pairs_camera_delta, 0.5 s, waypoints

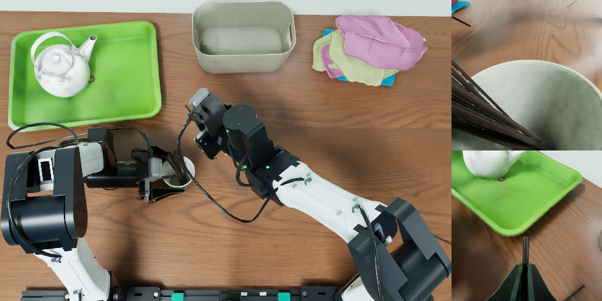R -63 -73 807, -65 -47 60, 68 -71 19, 3. L -108 56 866, 96 2 27, 7 94 -32, 66. Camera 904, 3 -33 -94

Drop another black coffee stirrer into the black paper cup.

R: position x=-39 y=+54 z=-74 rotation rx=+15.1 ry=-16.3 rz=+12.5 grip=-3 | L: position x=+0 y=+0 z=+0 rotation rx=-0.1 ry=+0.0 rz=+0.0 grip=-1
